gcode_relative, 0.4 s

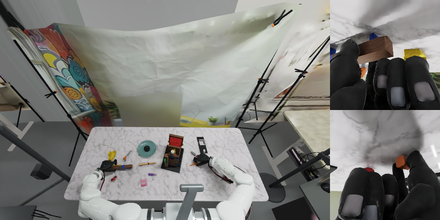R 482 -227 13, -29 65 -70, -91 -41 0, 15, tips 21 -138 206, 33 -144 183, 12 -122 113, 25 -126 115, 25 -115 98. L 443 491 31, 4 -58 -81, 100 7 0, 32, tips -16 145 192, -5 178 196, -9 130 109, -4 127 98, 8 126 85. Camera -88 66 1320, 69 -1 -73, -1 -100 1

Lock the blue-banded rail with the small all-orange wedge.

T1 G91 G1 X-0.1 Y1.6 Z11.1 A-0.2 B-0.2 C-0.3 S0.0
T2 G91 G1 X-1.2 Y-1.2 Z12.9 A0.7 B-0.6 C-1.0 S0.3
